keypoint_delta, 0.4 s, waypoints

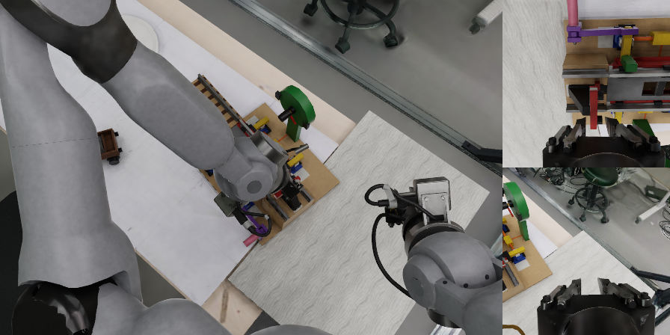R 272 770 265, 13 78 61, 98 -21 6, 24. L 90 901 334, 33 90 28, -63 -1 78, 28. Camera 1016, 0 93 37, 100 0 0

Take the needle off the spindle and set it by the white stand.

R500500500496501500504499500 L484406487498499503504499496
